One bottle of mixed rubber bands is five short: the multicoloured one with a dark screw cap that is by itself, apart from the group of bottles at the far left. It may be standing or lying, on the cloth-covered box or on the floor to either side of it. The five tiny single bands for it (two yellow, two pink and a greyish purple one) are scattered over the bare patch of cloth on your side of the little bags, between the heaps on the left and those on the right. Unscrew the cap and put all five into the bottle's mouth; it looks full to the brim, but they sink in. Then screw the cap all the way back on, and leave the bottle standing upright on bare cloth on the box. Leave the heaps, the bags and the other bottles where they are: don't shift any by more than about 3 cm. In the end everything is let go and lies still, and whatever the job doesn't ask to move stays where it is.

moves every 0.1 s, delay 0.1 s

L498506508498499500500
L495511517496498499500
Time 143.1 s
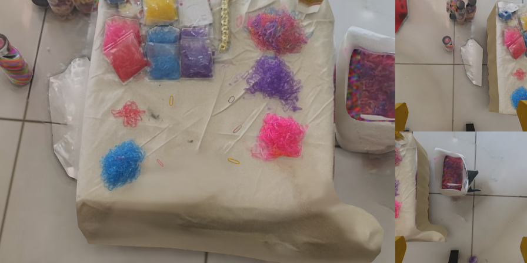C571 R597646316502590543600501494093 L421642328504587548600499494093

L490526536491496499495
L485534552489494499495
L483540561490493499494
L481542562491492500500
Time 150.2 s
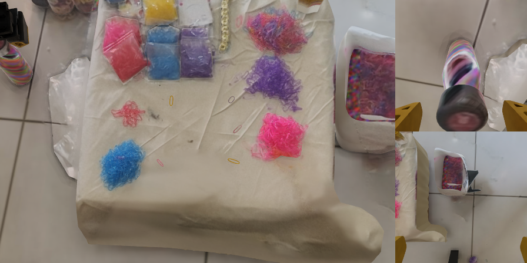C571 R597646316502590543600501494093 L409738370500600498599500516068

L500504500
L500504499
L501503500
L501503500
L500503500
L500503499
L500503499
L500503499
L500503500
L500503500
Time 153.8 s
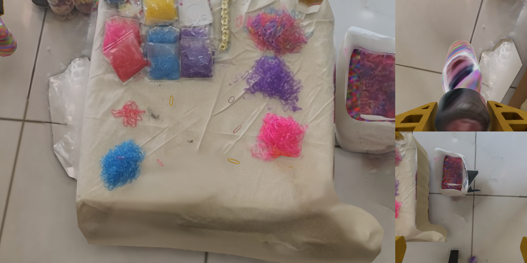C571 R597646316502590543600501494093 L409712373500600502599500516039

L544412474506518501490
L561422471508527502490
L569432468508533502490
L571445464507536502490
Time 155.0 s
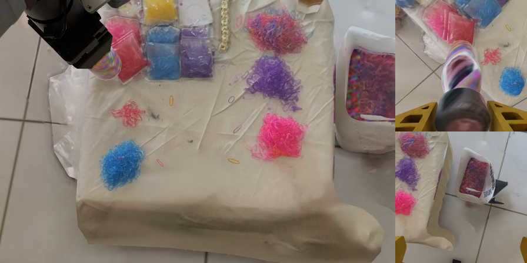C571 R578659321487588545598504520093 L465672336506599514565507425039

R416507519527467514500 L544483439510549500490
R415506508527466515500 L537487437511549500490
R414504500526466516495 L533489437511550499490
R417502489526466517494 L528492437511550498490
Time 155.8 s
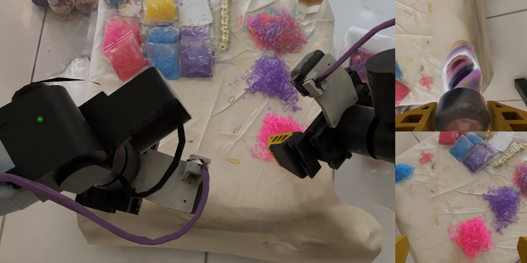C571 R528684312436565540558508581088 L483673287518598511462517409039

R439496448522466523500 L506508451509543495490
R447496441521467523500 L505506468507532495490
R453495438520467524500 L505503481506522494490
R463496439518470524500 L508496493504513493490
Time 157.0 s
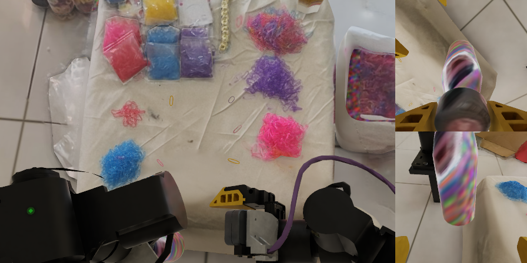C571 R505698276407536506504494600088 L483679273521597509430521432039

R497491496502496505500 L504492499501503494490
R497491495502496504500 L504491499501503494490
R497492495502496504500 L504491499501503494490
R497492496502497504500 L504491499502502494490
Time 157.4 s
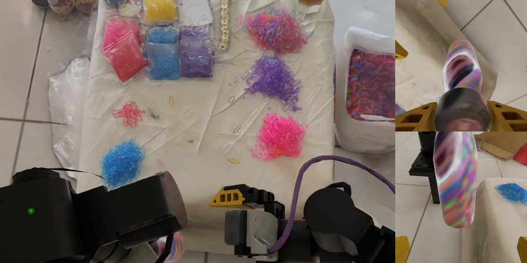C571 R504697276406535506504494600088 L483679273521597509429522433039

R497492496502497504500 L504491499502502494490
R497492496502496504500 L504491499502502494490
R497492496502497504500 L505491499501502494490
R497492496502497504500 L505492499501502495490
R497492496502497504500 L504492499501502495490
R497492496502497504500 L504492499501502495490
R497492496502497504500 L505492499501502494490
R498492496502497504500 L505492499501502495490
R499495496501497503500 L504492499501502495490
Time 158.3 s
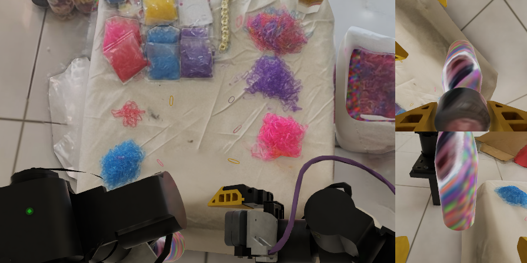C571 R504696276406533506503493600088 L483679273522597509429522433039

R499497497 L504492499501502495490
R499498498 L504492499501502495490
L504492499501502495490
L505492499501502494490
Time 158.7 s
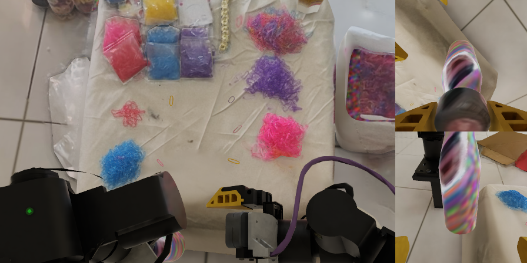C571 R504696275405532505502492600088 L483679273522597509429522433039

L504492499501502495490
L504494499501502496490
L503496499501502497490
L503496499500501497490
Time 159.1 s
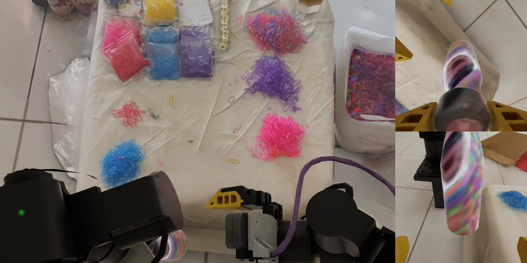C571 R504696275405531504502493600088 L483678273524597510430524433039

L503496499500501497490
L503496499
L503496499
L503496499
L503496499
L503497499
L503498499
L502499499
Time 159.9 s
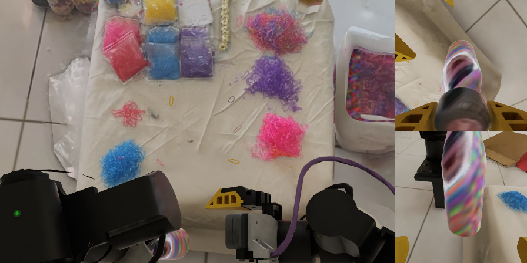C571 R504696275405531504501492600088 L483677273526596510430526434039

L502499499
L501499498
L501499498
R494502500 L501499498
R489504500
R480507500 L501499499
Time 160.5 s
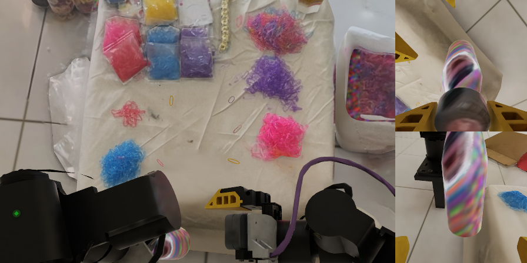C571 R503697274405532503500493600088 L483677273526596510430526434039

R473503503502502502500 L501499499
R470498508503504504500 L501500498
R471494511503505504500
R473493512502506504500
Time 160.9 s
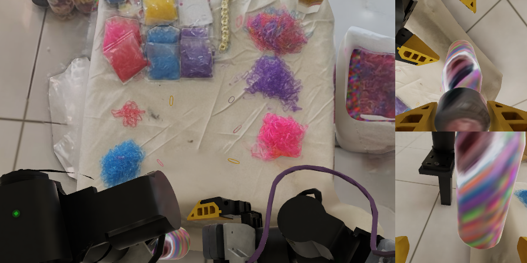C571 R496702272406534498495493600088 L483677273526596510430526434039

R475495511501506504500
R480497510500506503500
R485498509499506502500
R490494509499506502500
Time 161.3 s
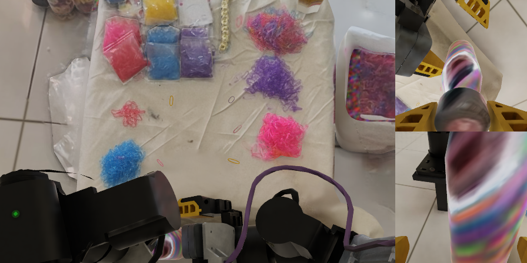C571 R491703273406533499496491600088 L483677273526596510430526434039

R492494508499505502500
R494495508499505502500
R495496507499505501500
R495496507499505501500
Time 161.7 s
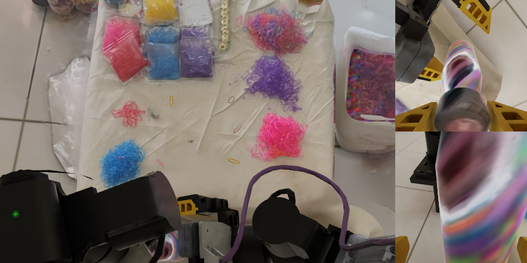C571 R490702273405532500497491600088 L484677273527596509429526434039

R495496507499504501500
R495496507499504501500
R496496507499504501500
R496496507499505501500
R496496507499505501500
R496496507499504501500
R496496506499504501500
R496496506499504501500
R496496507499504501500
R496496507499504501500
R496496507499504501500
R496497507499505501500
R496496507499505501500
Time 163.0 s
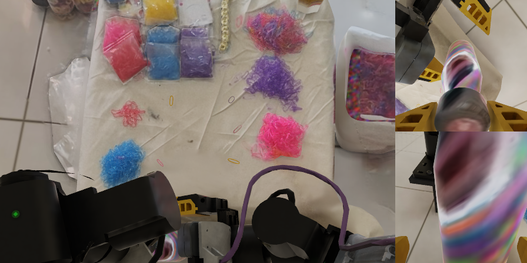C571 R489702273405532500497491600088 L484677273527596509429526434039

R496497506499504501500
R496497505499503501500
R496497505499503501500
R497497504499503501500
R497498504
R497498504
R497498504
R497499504
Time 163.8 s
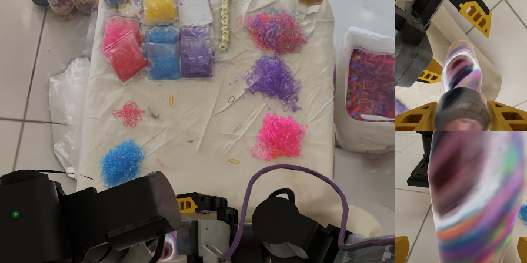C571 R489702274405532501498491600088 L484677273527596509429526434039

R497499504
R497499504
R497498504
R497498504
R498498503
R498498503
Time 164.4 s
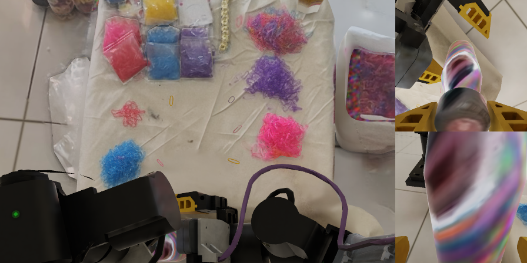C571 R489702274405532502499491600088 L484677273527596509429526434039

R498499503
R498499502500502500460
R498499502500502500460
R498499502499501500460
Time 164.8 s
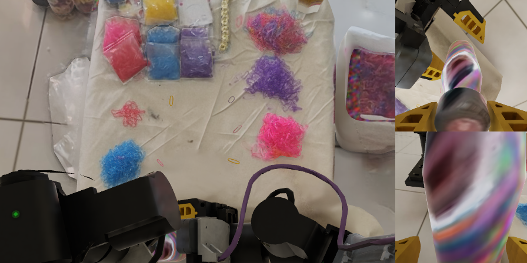C571 R489702275405532503501491600049 L484677273527596509429526434039

R498498502499501500460
R498498501499501500460
R498498501499501500460
R498498501499501500460
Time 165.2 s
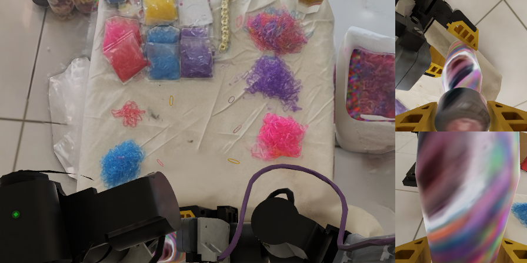C571 R489702275405532504501491600047 L484677273527596509429526434039

R498498501 L500500501494478498490
R498498501 L500500501488455495490
R498498501 L500500501482435493490
R499498502 L500499502478423492490
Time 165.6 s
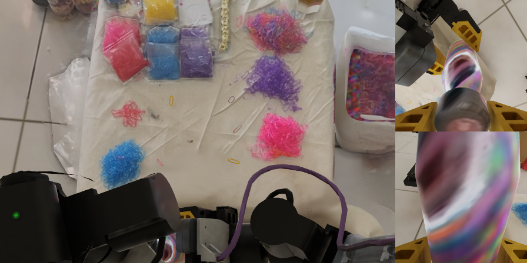C571 R489702274405532503500491600047 L483677272526596509443523421039

R499497502 L501499502477417491490
R499498502 L501499502477415491490
R500497502 L501498502477415490490
R499497502 L501497502477415490490
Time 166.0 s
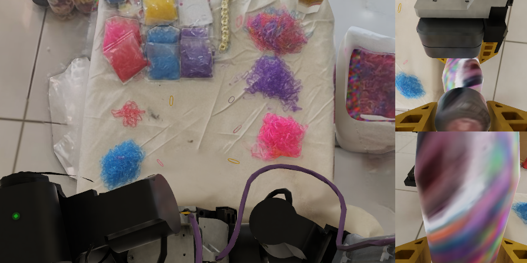C571 R489702274405532503500492600047 L483677272526596509514505401039

R499497502 L501495502477415490490
R499497502 L501494502477416490490
R499496502 L499489501483438493490
R499495502 L498484501490461496490
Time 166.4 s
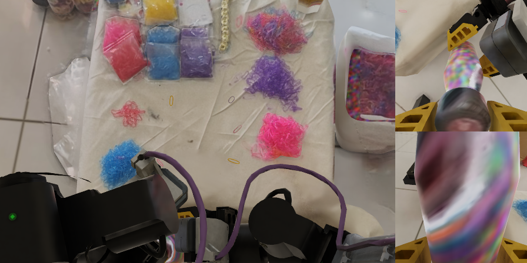C571 R489703275406534503501493600047 L483677272526596509578484440039

R498494502 L495470500495479498490
R498494502 L491459498497489499490
R499494502 L495456512499497501490
R499495502 L497463526498502506490
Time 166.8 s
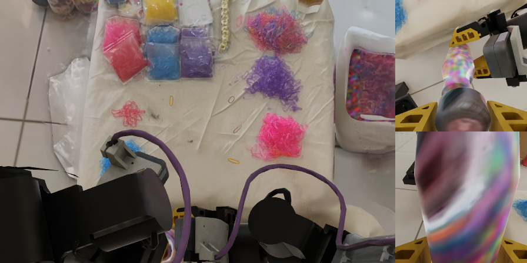C571 R489703275406534503501493600047 L484668273530595510589476460039

R499495501 L503487545497509513490
R499495501 L510509555497515517490
R499495502 L512533553496521518490
R499495501 L514544549496524515490
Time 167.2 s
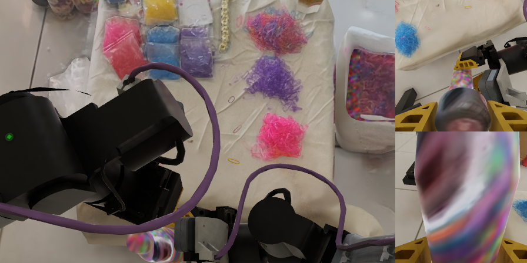C571 R489703275406533503501493600047 L488663288523597509589483458039

R499495501 L515548547497524513490
R499495501 L520549550498523510490
R499495501 L523549554499523508490
R499495501 L523550556500522508490
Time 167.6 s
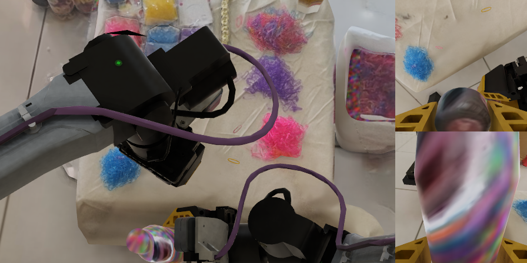C571 R489703275406533503501493600047 L493682303506600499579494439039

R499495501 L519551550501519507490
R499495501 L515553543501517507490
R499495501 L507551530502511505490
R499496501 L503549522502507503490
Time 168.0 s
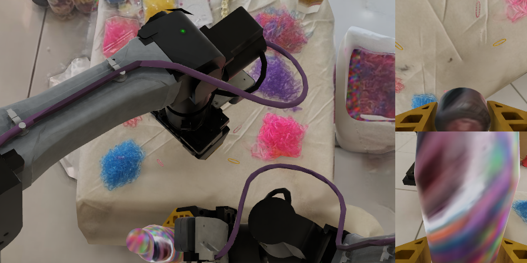C571 R489702275406533503501493600047 L499697314501600497569497428039

R500497501 L499543515502503502490
R500497501 L495543509501502504490
R500498501 L493538507500501505490
R500498500 L493532506500500505490
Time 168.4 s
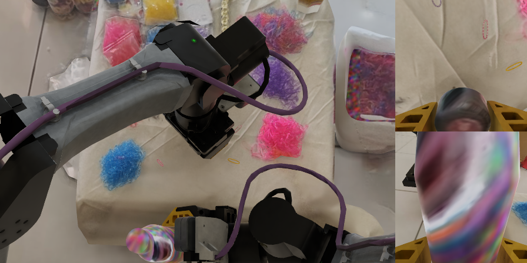C571 R489702275405532503501492600047 L502707316503600499566497425039

L492528506499500505490
R500498501 L492526505499500505490
R500498501 L490524503499500505490
R500498501 L489520502498499506490
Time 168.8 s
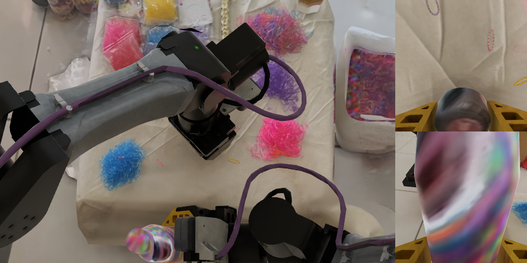C571 R489702275405532503501492600047 L503711317504600500565497424039

L488517502498499506490
L489515502498499506490
L489515502498499506490
L488515501498499506490
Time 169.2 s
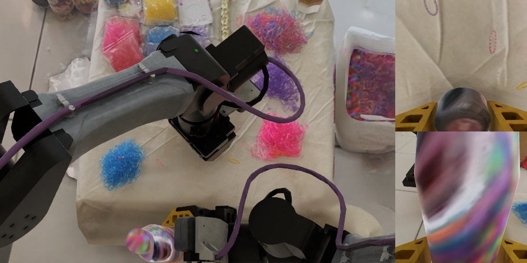C571 R489702275405532503501492600047 L503712318505600501565497424039

L488515501498499506490
L488515501497499507490
L488514501497499507490
L488514501497499507490
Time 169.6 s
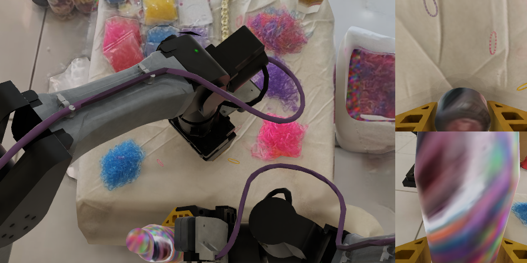C571 R488702275405532503501492600047 L503712318505600501565497424039

L488514501497499507490
L488513501498499506490
L488513501498499506490
L489511501498499506490
L490509501498499505490
L490509500498500505490
